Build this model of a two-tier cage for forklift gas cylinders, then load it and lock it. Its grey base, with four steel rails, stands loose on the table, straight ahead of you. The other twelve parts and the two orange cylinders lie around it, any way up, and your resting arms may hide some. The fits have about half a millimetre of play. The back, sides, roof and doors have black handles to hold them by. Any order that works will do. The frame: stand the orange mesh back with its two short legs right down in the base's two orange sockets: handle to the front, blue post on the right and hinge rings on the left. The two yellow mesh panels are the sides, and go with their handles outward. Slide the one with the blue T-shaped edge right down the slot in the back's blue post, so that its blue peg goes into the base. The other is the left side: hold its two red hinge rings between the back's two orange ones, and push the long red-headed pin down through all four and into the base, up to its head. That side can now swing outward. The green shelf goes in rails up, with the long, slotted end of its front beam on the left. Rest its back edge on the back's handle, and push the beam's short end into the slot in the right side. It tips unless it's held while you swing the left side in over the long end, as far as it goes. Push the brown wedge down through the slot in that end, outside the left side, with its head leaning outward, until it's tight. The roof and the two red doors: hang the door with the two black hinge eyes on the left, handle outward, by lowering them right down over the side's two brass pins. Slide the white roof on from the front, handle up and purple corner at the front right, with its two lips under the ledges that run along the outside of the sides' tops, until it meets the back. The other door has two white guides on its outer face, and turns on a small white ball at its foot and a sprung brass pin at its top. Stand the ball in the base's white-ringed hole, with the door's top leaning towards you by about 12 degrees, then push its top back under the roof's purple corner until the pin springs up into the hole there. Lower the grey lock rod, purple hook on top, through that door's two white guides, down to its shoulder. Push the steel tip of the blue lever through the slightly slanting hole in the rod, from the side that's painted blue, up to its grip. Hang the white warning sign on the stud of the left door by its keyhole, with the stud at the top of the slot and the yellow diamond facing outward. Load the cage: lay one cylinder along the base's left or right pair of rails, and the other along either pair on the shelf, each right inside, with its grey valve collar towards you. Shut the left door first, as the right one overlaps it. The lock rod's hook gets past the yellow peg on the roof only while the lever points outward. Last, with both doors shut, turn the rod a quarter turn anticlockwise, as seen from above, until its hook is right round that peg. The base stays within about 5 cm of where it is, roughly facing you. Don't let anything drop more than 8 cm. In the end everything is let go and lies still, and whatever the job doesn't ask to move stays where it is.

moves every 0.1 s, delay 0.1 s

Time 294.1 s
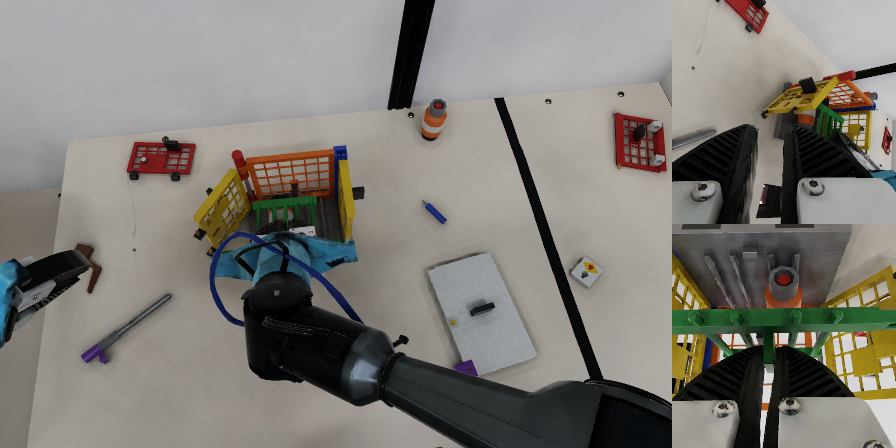C565 R480645318493571570401501489006 L424621297539561569563428528014

R493499512502498500494 L510509525488488481500
R492494507502498501494 L510510525488488481500
R493493504502498501494 L512511524488488481500
R494492504502498501494 L513511524487488482500
R494493504 L514512524487488482500
